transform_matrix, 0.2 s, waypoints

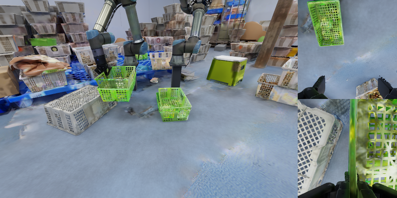R 495 -341 313, 1 11 -99, -1 99 11, 8. L 374 309 720, 46 1 -89, 1 100 2, 87. Camera 1374 49 626, -87 -7 -48, -7 100 -3
right matrix: -1.000 -0.009 0.008 0.495 -0.009 0.994 0.107 -0.341 -0.009 0.107 -0.994 0.313; gripper: 0.008
left matrix: -0.885 0.009 0.465 0.374 0.017 1.000 0.014 0.309 -0.464 0.020 -0.885 0.720; gripper: 0.087

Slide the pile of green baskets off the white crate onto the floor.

right matrix: -1.000 -0.010 0.007 0.494 -0.009 0.994 0.107 -0.340 -0.008 0.107 -0.994 0.311; gripper: 0.000
